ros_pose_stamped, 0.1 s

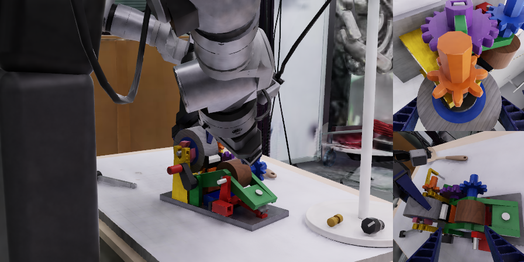R 268 -66 142, 52 69 -50, 41 -72 -56, 58. L 273 77 110, -33 -61 -72, 22 -79 57, 90. Camera -261 -909 385, 47 86 -21, 88 -48 0
right_pose: {position: {x: 0.2681, y: -0.0660, z: 0.1424}, orientation: {x: -0.862, y: -0.092, z: -0.343, w: 0.362}}
right_gripper: {position: 0.0579}
left_pose: {position: {x: 0.2729, y: 0.0771, z: 0.1101}, orientation: {x: 0.925, y: 0.051, z: -0.195, w: 0.321}}
left_gripper: {position: 0.0899}

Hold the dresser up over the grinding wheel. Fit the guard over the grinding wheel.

right_gripper: {position: 0.0580}
left_pose: {position: {x: 0.2729, y: 0.0770, z: 0.1067}, orientation: {x: 0.926, y: 0.051, z: -0.195, w: 0.320}}
left_gripper: {position: 0.0498}
